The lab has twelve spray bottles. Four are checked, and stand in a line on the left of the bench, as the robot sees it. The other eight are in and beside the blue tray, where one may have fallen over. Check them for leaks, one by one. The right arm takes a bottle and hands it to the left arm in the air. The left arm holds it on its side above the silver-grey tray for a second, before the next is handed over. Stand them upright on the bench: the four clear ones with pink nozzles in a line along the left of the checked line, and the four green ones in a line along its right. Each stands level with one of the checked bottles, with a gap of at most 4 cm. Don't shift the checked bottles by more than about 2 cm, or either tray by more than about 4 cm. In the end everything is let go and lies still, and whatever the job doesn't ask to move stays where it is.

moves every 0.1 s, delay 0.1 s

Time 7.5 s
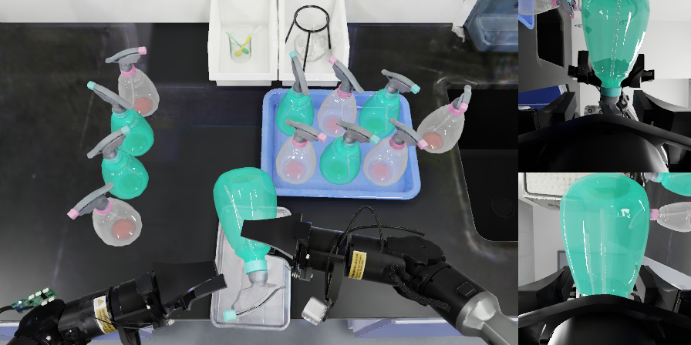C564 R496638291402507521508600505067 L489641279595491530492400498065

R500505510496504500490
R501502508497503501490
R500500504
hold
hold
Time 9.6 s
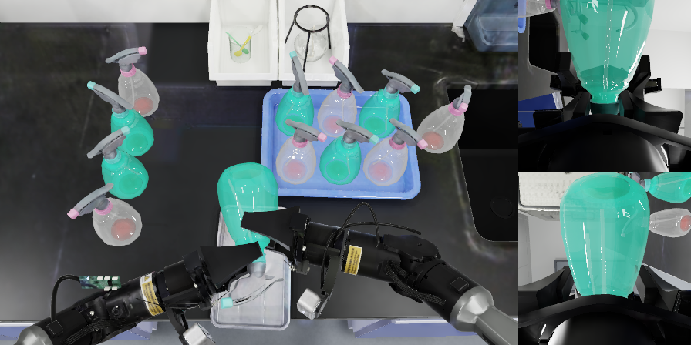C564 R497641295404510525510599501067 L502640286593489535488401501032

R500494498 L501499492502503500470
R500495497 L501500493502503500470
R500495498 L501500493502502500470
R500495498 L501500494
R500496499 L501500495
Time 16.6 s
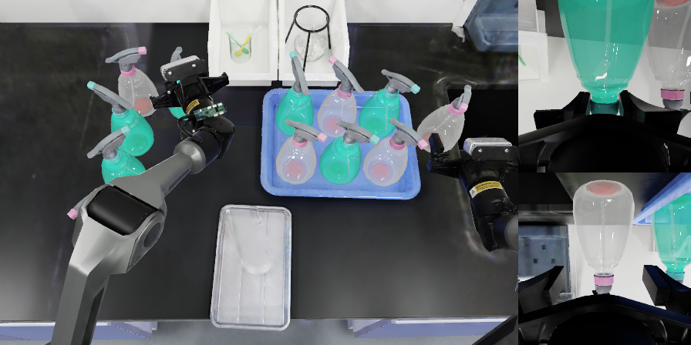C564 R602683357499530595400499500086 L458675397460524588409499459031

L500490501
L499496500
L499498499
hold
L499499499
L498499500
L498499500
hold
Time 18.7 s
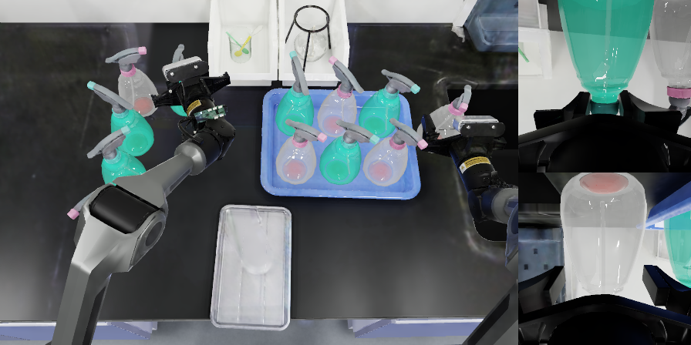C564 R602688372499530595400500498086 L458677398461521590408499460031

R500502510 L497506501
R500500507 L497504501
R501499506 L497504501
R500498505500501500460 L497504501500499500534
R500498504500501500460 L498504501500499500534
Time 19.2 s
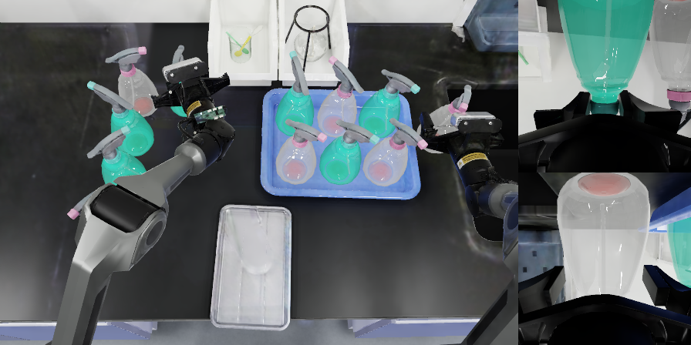C564 R602689374499530595400500499073 L458678399461521590408499460036

R500498504500501500460 L498503501500499500529
R500498504500501500460 L499503500500500500509
R500498503500501500460 L499502500
R500498502501500500460 L500502500
R500499501 L500503499
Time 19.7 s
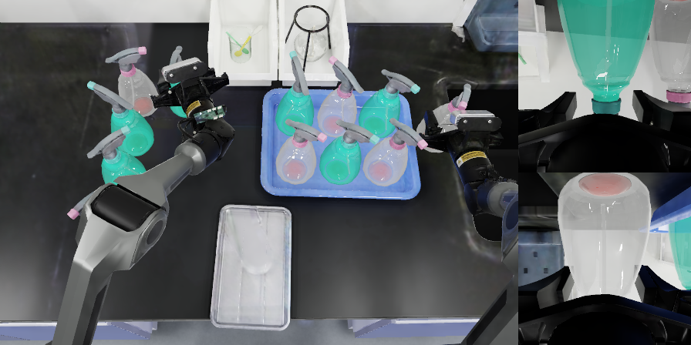C564 R602689375500531595400500500066 L457678399460520590409500460064

R500488501 L506500486
R500478500 L512496474
R501462501501499497490 L518490459499501501500
R502447501502498493490 L527482450501503501500
R499436499503497488490 L529478447503509506500
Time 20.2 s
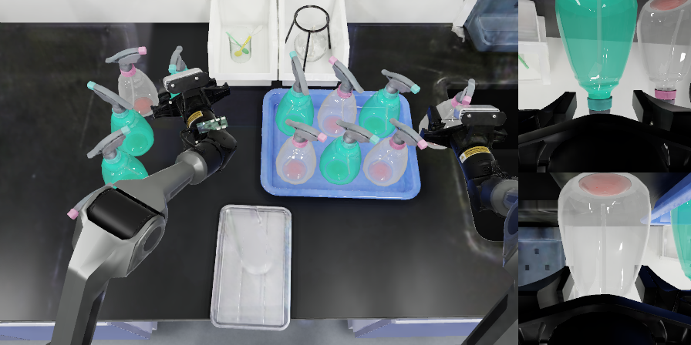C564 R603683375500531595400500500066 L459677391460521589409497460064

R498431496504496484490 L526478449504513512500
R489432489504494481490 L521480455505517516500
R482435484503493479490 L518480461505519518500
R471442477503492478490 L515482464506519518500
R465449473503491477490 L514483466506519518500
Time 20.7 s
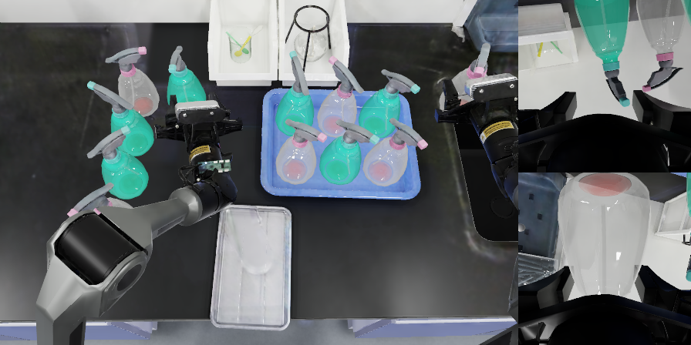C564 R599656373499525597403524493066 L468669372478512597404482480064

R458458469503490477490 L512484466506519518500
R455468466503489476490 L511485466507520518500
R451478465503487476490 L510485464508521519500
R450484465503486477490 L508485462508522519500
R448491466503485477490 L506487464509521518500
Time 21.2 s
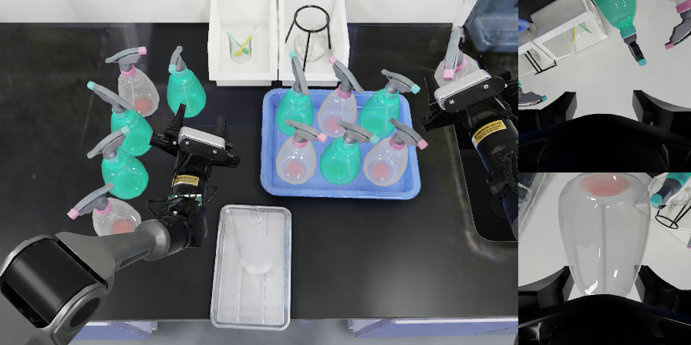C564 R579635361487517598418554480066 L475661357510503599410457510064

R447496467504485477490 L504489466509519517500
R447503467504484478490 L503491467509517516500
R448509467505483479490 L502492468509516515500
R449515467505482480490 L502493468509516515500
R448519466506480480490 L502495468509515514500
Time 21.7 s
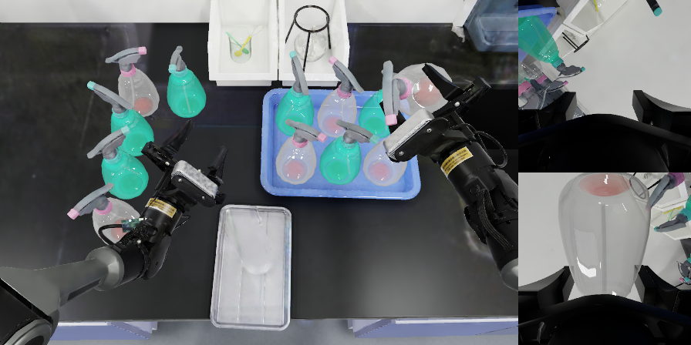C564 R555628346465512593445578469066 L479656341541498591431435530064

R450523465507480481490 L503497466509516515500
R451528465507479482490 L504499464509516515500
R454533464507479483490 L503501463510517515500
R455536464507479484490 L504503462509517516500
R456540463508478484490 L503505464509516515500
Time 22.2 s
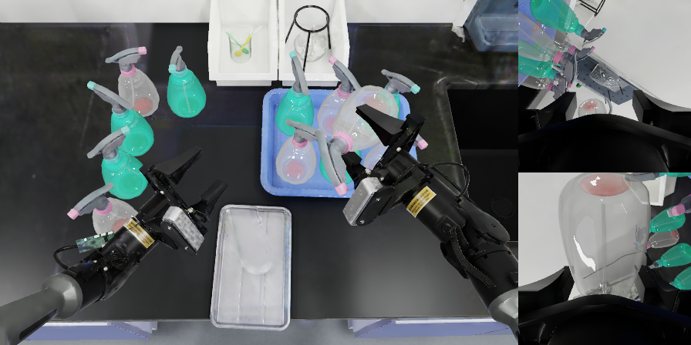C564 R531634328436511576481594471066 L483651321570497571463413533064

R457542463509478485490 L504505467507515513500
R458542462509478487490 L503506469506513512500
R458542462508479488490 L503506471504513511500
R459542464507480490490 L502507472504512511500
R460541465506481490490 L501508473503512510500
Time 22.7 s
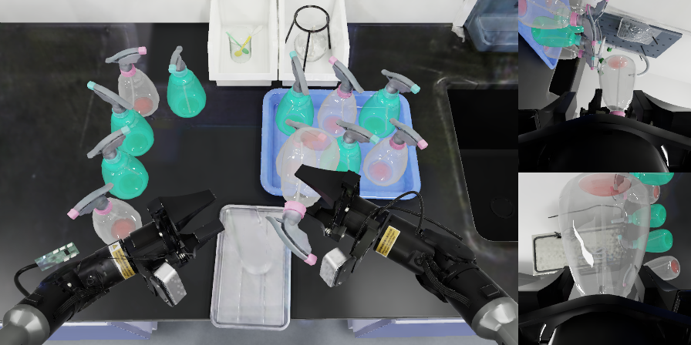C564 R512644308414512550507599489066 L486650302588505548496402519064

R464536469505484492490 L502507472503512510500
R467531473504486493490 L502505471502513510500
R472526479501489495490 L503501472502512509500
R476522483500492496490 L503498475501511507500
R486519492498496497490 L503496484499508504500
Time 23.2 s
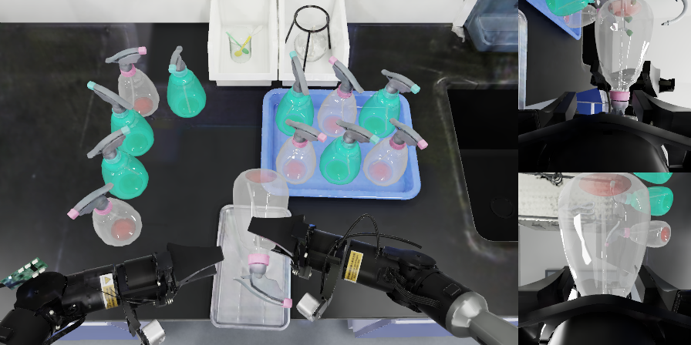C564 R498651295406514530516599503066 L486653282594523526525403496064

R493515500497500498490 L503495491497505502500
R498514505496502498490 L503493503493500497500
R499514506495502498490 L504492512490496493500
R499514506495502498490 L505491518489493490500
R499514506495502498490 L505492521488492490500
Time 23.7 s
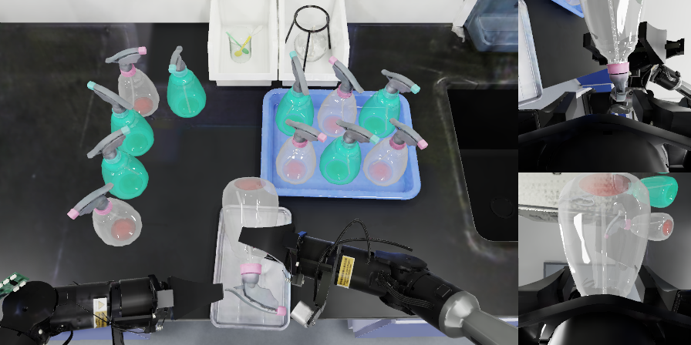C564 R496651294405514529516599504066 L486653275594530517533407486064

R500511505496502498490 L504492522489492490500
R500507503497501499490 L504492522489492490500
R500505501 L504492521489492491500
R500503500 L504491518491492491500
L503490515494493492500
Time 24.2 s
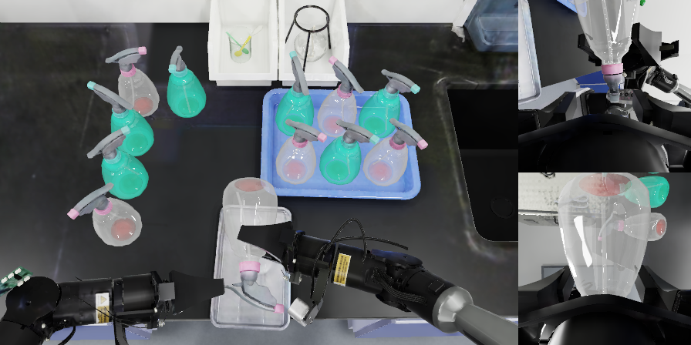C564 R496654295406516529517598501066 L486653277594530517532406492064

L502490511497495493500
L502492505498498495500
L502495502499499497500
L501497500
L501498499
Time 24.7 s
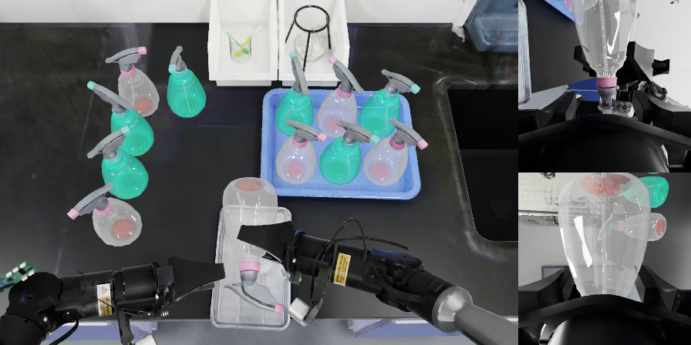C564 R496654295406516529517598500066 L487651280594525521526404497064

hold
hold
hold
hold
L508502503
L516504506
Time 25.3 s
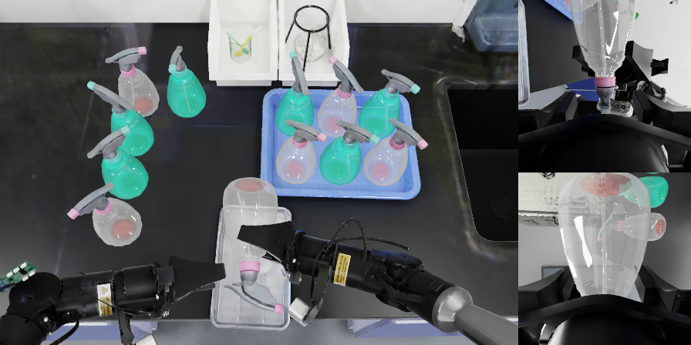C564 R496654295406517529517598500066 L488651280595525521526403497064

L523506509
L525507511
L523507511501499499500
L521505509
L517503506
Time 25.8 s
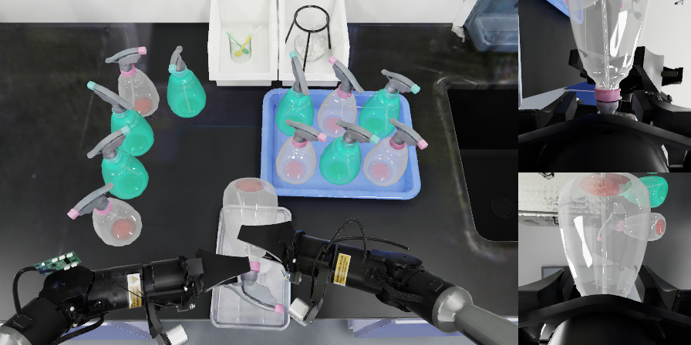C564 R496654295406517529517598500066 L497656284594526522526403501064

L513499502503501499500
L509497500503502499500
L507496498503503499500
L504495496503504500460
L503494494504504500460
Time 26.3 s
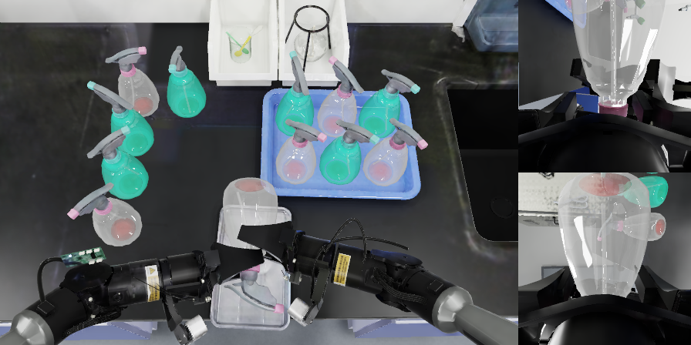C564 R496655295406517529518598500066 L500657286594526523526403502051

L502495494503503499460
R499496500 L499500495502502501468
R499496499 L499499495502502500470
R499496499 L499499495501502500470
R499497500 L499499496501502500471
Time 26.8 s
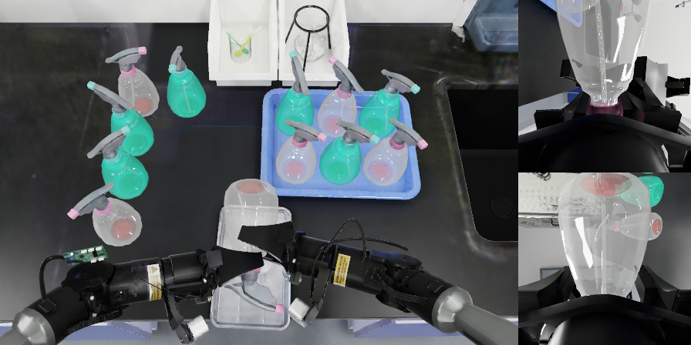C564 R496655295406518530518598498066 L501656286594525522525403500031

R500497500502499501522 L499499496
R500497500501500500522 L500500496
R500498501501500500519 L500500496
R501501502 L501497498
R501501502 L501496499
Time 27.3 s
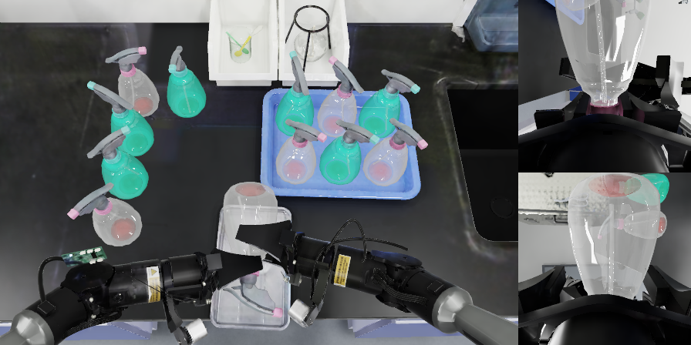C564 R496654294406516528517599500086 L501656285594526521527404500031

R501501502 L501497499
R501501502 L501497500
R514499497 L500498500
R527497493
R545497490497502500500
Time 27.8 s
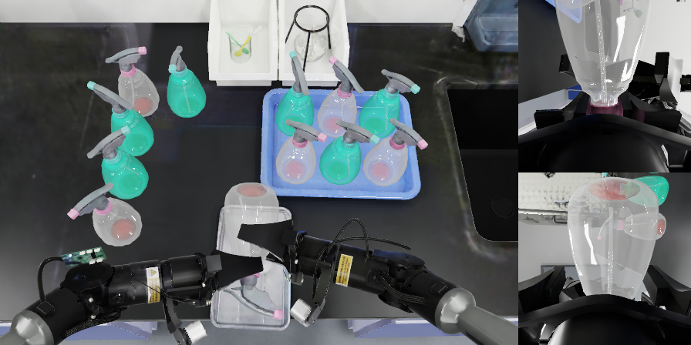C564 R500653294406516530518598502086 L501656284595525520526403499031

R556499488493503501500
R555508497483509504500
R549517508475514506500
R542523520470519509500
R539525527468521510500
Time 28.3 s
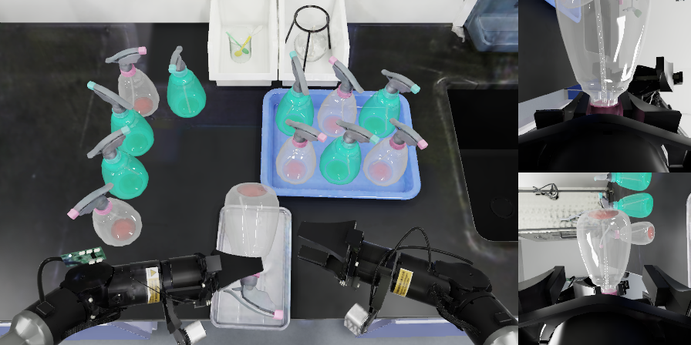C564 R519652294409516538513598489086 L501656284595525520526403499031

R537526530468522512500
R536529531467522513500
R537531531466522514500
R538532531466522515500
R540533530466522516500 L494495513498496499490
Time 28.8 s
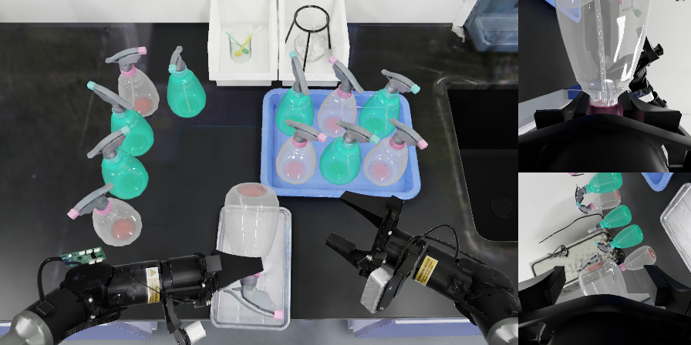C564 R534659306421522557491588454086 L501656284595525520526403499031

R540532529468522517500 L488491525495493497490
R542531529469522518500 L480483540492489495490
R544531529470521519500 L476477547490488493490
R546531529471521520500 L470474553488487493490
R546532528472520521500 L466474557486486492490
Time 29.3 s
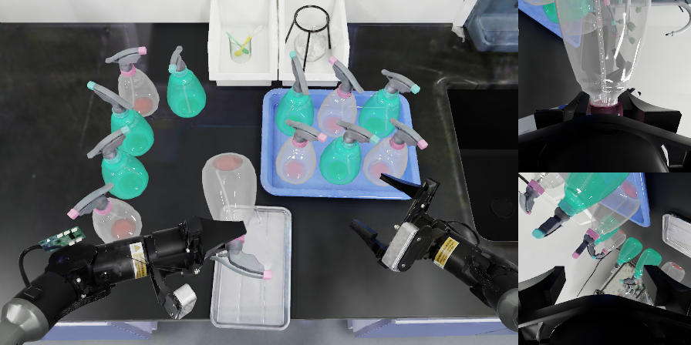C564 R553670319435531570453556432086 L492649301591521534518402512031

R546530530473520522500 L463474558485486491490
R547528533474519523500 L461474558486486491490
R543523535478517523500 L459474558486487491490
R538519534482514522500 L457474558487487491490
R530514528486511519500 L455475558487487490490
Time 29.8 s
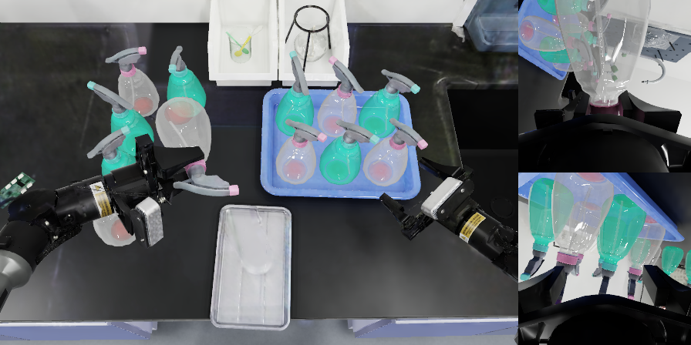C564 R570678332444536575427522435086 L478640324586519548504405530031

R524511524489509517500 L454476557488486489490
R512507513493505512500 L452476557488486489490
R504504504496502507500 L451475557489486489490
R498502499498500504500 L449476556490486488490
R497501498499500503500 L448476556491485488490
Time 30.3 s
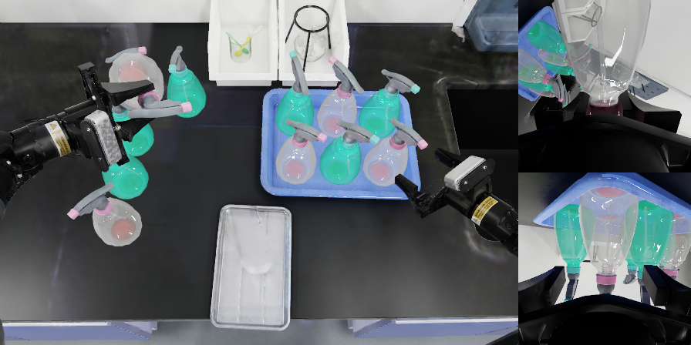C564 R579681340446536577419503442086 L459632348578518560485412546031

R496501497 L446479554491485487490
R496501497 L444480553492485486490
R497501497 L441488550490485485490
R497502497 L439494547489484484490
R498502498 L439505542487484483490
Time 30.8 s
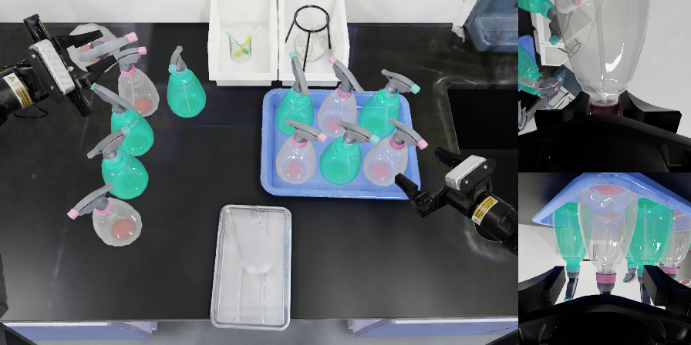C564 R578681340446535576419502441086 L434632374568516572458429556031

R499502498 L441513537486484482490
L446523533485483481490
L450529531484483480490
L460534531484484479490
L467535532484484477490
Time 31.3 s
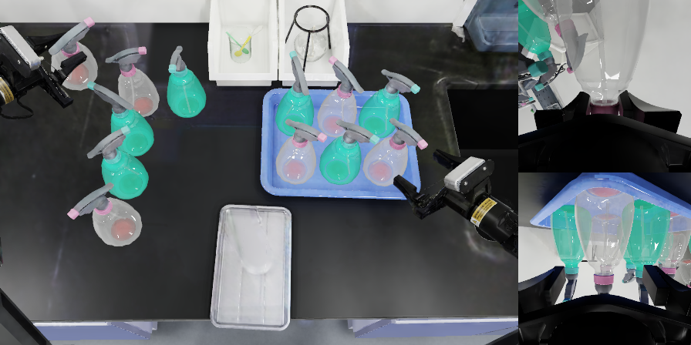C564 R578681339445535576419501441086 L415651386560521577434458562031

L477528530487485478490
L484520527490486481490
L490506522494489485490
L494496518497491489490
L499480513502494494490
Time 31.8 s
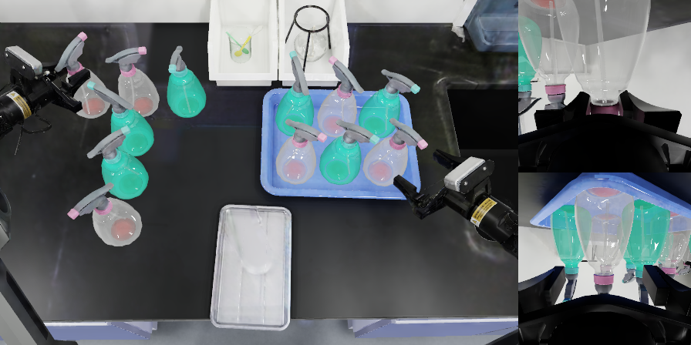C564 R578681339445535576419501441086 L406678396552526581416499554031

L501469508505496499490
L501464505506497502490
L501464504506498503490
L502464504506498503490
L502464504507498504490
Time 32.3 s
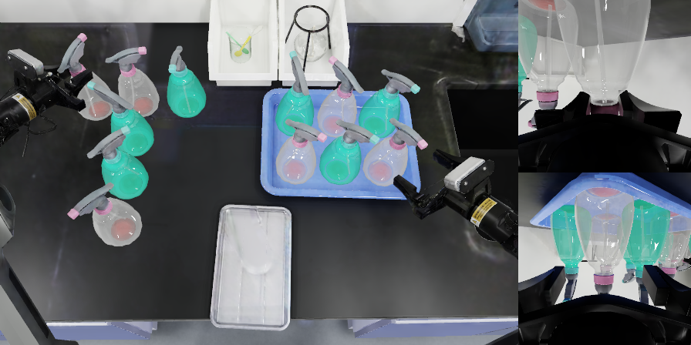C564 R578681339445535576419501441086 L406679397551525582415503552031

L502466502507499503490
L501471501506500503490
L500482500503500502490
L500493500
hold
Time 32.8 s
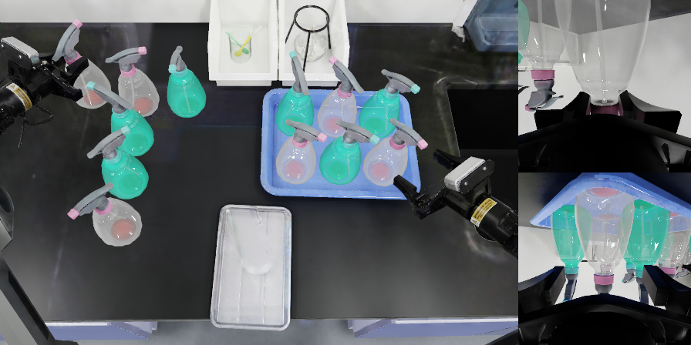C564 R578681339445535576419501441086 L407669398550521584414498551031

L500503500
L500503500
L500503500
L500502500
L500502500
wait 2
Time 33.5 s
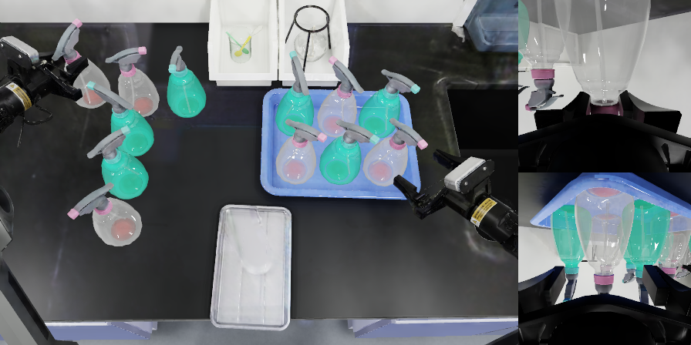C564 R578681339445535576419501441086 L407670398550522584414498551031

hold
R493503509 L499506500
R487507517 L499511500
R482510525 L498517500
R482510530 L498521501
R484509529 L498520500
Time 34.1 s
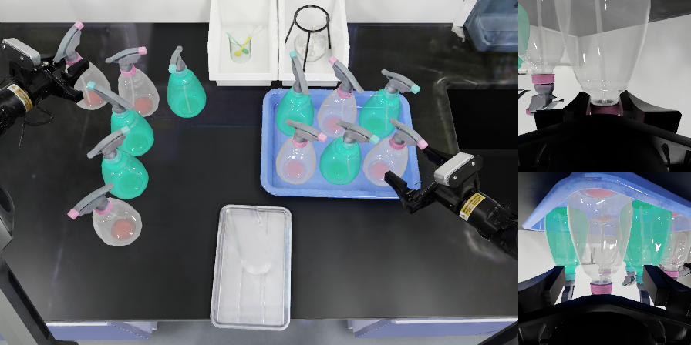C564 R573684344445535576419498441086 L407672399550522584414497552031

R486507527 L499518500
R489504521502500498500 L499514499
R492501518502500498500 L499512499
R494499513503499498500 L499509498
R496497510503499497500 L500507498
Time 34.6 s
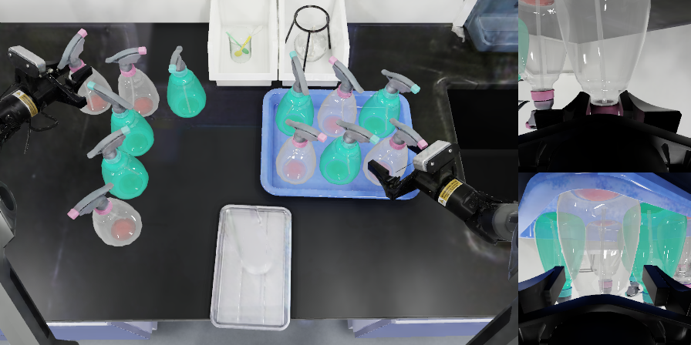C564 R568689352445535576419497442086 L406677399550523584414497551031

R497496507503499497500 L500506498
R498494506502499497500 L499505498
R499494505502499497460 L500505498499500498535
R499494505502499497460 L500504498499500498535
R499494504502499498460 L500503498500500499529
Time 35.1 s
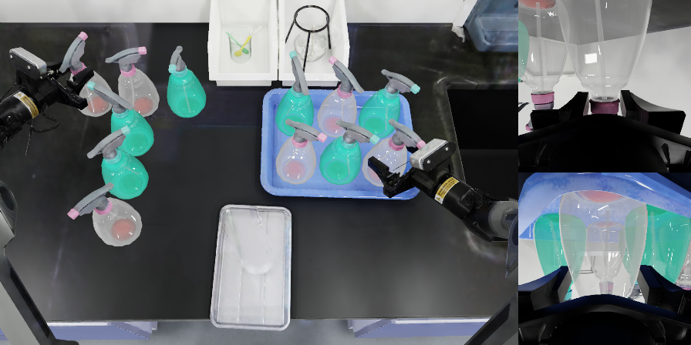C564 R568689353445535576418498442071 L406678399549523584414497551045

R499494503502499498460 L500502499500500499509
R499494502502499499460
R499495501502499499460
R499496501
R499487500 L493497487
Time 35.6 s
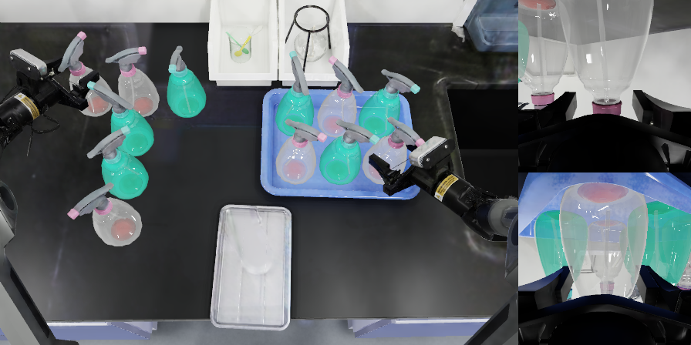C564 R568689354446535576419499442068 L406679399549522584414498551064

R499477500 L486494476
R502467491503498497490 L479486459501500502500
R505463482505497495490 L473477449502500504500
R504466463510494488490 L490465443505502509500
R501472446514491483490 L509459440508504514500
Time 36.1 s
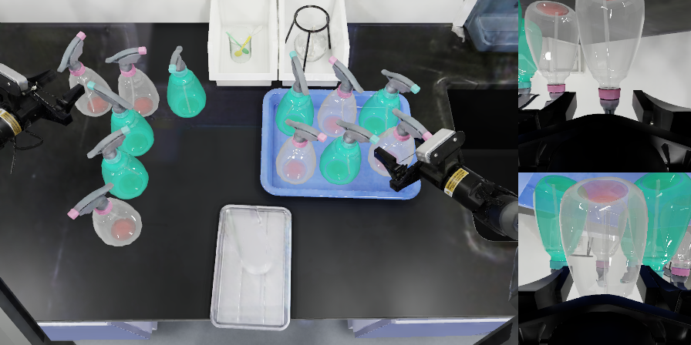C564 R568676351445533576421509439068 L400675386548523584413499550064

R484481438517487480490 L531457443511506517500
R470488438519485479490 L545458448512508518500
R457493445520483481490 L552462452513508517500
R450494452520482482490 L556466456513508516500
R446493461521481485490 L560472457514509515500
